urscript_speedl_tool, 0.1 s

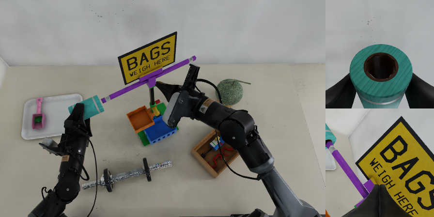R -3 562 333, -74 26 62, 34 -66 68, 0. L -238 673 308, 4 1 100, 0 -100 1, 54. Camera 1046, 0 90 43, 100 0 0

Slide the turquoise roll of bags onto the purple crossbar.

speedl(in_tool([0.000, 0.000, 0.000, 0.00, 0.00, 0.00]), a=5) # right
rq_move(255) # right
speedl(in_tool([0.001, 0.008, 0.000, 0.10, -0.08, 0.11]), a=5) # left
rq_move(223) # left
